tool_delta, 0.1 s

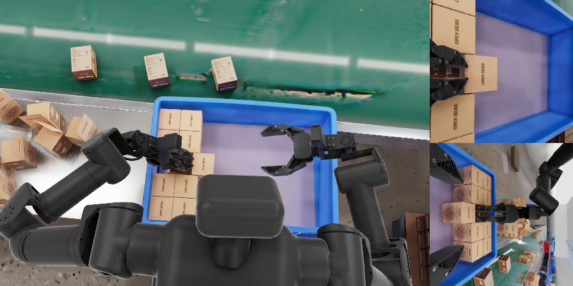R 140 1081 341, -94 34 3, 3 1 100, 100. L -69 1208 338, 64 77 -3, -5 0 -100, 19. Camera 1323, 1 95 32, 100 -1 0

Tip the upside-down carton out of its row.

R500500500500500500499 L516501504499501500499
